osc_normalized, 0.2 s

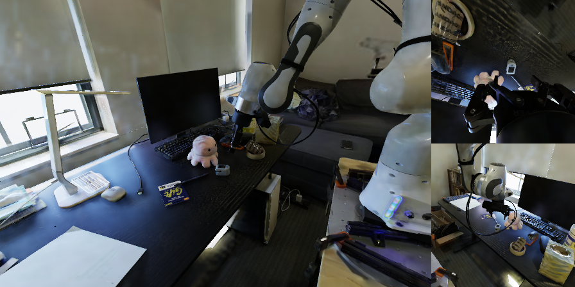R 524 -37 126, 29 13 -95, -45 89 -2, 88. Camera 163 628 507, 50 -75 -43, -85 -53 -5

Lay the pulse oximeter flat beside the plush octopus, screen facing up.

[0.000, 0.000, 0.000, 0.003, 0.002, -0.003, -1.00]
